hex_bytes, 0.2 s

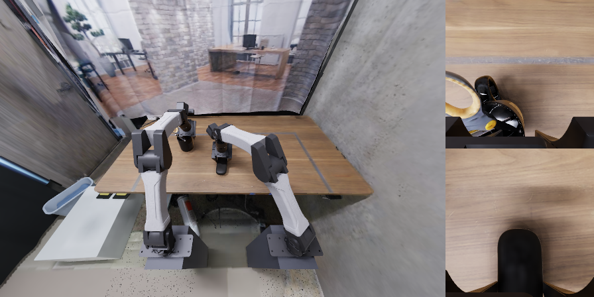R -12 597 457, 2 95 30, 100 0 -7, 60. L -217 537 599, -1 83 55, 100 1 0, 47. Camera 634, -1 73 69, 100 1 0

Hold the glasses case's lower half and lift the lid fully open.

800800800800800800BD18A481A67180B8C07F1605
